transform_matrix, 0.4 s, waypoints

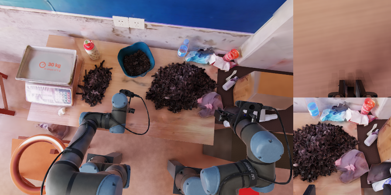R 372 -329 425, 49 -1 -87, -1 -100 0, 87. L 372 159 22, 0 0 -100, -17 -99 0, 18. Camera 210 3 1254, 21 3 -98, 13 -99 0
right matrix: 0.873 -0.005 0.488 0.372 -0.002 -1.000 -0.007 -0.329 0.488 0.005 -0.873 0.425; gripper: 0.087
left matrix: 0.986 -0.169 0.001 0.372 -0.169 -0.986 -0.001 0.159 0.002 0.001 -1.000 0.022; gripper: 0.018

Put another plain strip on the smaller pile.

left matrix: 0.986 -0.168 0.001 0.371 -0.168 -0.986 -0.001 0.159 0.001 0.001 -1.000 0.020; gripper: 0.000
